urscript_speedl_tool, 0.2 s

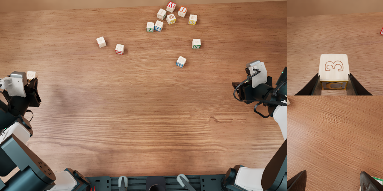R 354 808 330, -28 70 65, 92 0 40, 60. L -390 780 322, 7 37 93, 100 1 -8, 29. Camera 901, 0 95 33, 100 0 0

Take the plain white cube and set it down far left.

speedl(in_tool([-0.041, 0.132, -0.015, -0.44, 0.01, 0.40]), a=5) # right
rq_move(90) # right
speedl(in_tool([-0.077, -0.099, 0.054, 0.33, 0.01, -0.14]), a=5) # left
rq_move(205) # left
